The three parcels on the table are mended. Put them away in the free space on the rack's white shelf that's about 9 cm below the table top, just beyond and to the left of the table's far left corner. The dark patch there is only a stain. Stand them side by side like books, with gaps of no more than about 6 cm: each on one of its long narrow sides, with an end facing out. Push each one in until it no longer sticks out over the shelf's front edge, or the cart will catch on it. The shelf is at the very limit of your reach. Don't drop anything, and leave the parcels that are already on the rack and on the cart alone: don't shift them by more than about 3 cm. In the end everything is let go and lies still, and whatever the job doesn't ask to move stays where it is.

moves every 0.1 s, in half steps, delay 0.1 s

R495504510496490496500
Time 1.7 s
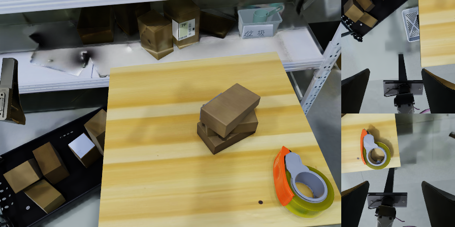C553 R590602320503589546600498496087 L414601327502588547600500495087

R492506517495480489500
R487510529493468483500
R483506537494458479500
R482502541496454476500
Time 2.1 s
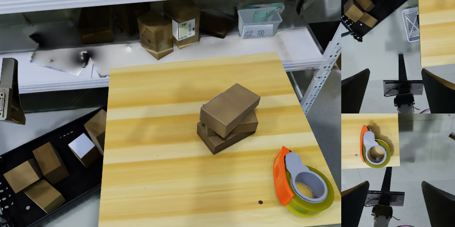C553 R588605323501591540599495509087 L414601327502588547600500495087

R482498543496452474500
R482498543496452474500
R480498542498452474500
R478498542498452474500
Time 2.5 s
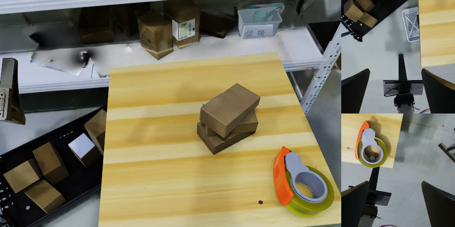C553 R583608329501593535593486533087 L414601327502588547600500495087

R476498542498450474500
R474498544498450474500
R472500542498450474500
R470500543498450474500
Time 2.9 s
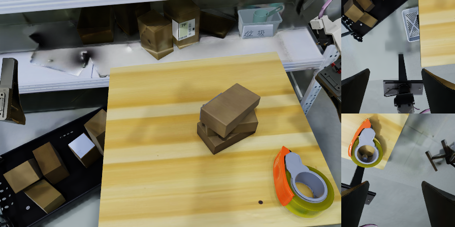C553 R578611335502595532580479556087 L414601327502588547600500495087

R468500541498450474500
R464502541498450476500
R462502541498450476500
R460502541498450476500
